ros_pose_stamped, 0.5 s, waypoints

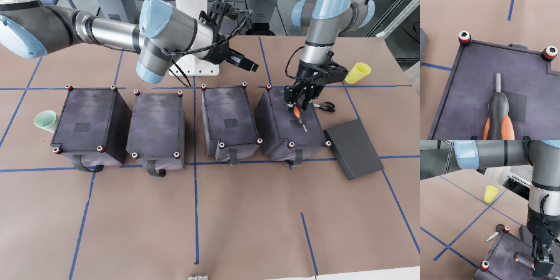R 372 177 303, -12 85 -52, 85 36 39, 56. L 461 375 183, 41 7 -91, 19 -98 0, 52. Camera 807 9 705, -40 7 -91, 6 100 5
right_pose: {position: {x: 0.3716, y: 0.1770, z: 0.3026}, orientation: {x: -0.403, y: -0.772, z: -0.399, w: 0.286}}
right_gripper: {position: 0.0559}
left_pose: {position: {x: 0.4609, y: 0.3748, z: 0.1834}, orientation: {x: -0.973, y: -0.092, z: -0.210, w: 0.018}}
left_gripper: {position: 0.0519}

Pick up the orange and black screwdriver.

right_pose: {position: {x: 0.3719, y: 0.1769, z: 0.3026}, orientation: {x: -0.402, y: -0.771, z: -0.400, w: 0.288}}
right_gripper: {position: 0.0560}
left_pose: {position: {x: 0.4620, y: 0.3751, z: 0.1825}, orientation: {x: -0.973, y: -0.093, z: -0.210, w: 0.019}}
left_gripper: {position: 0.0485}
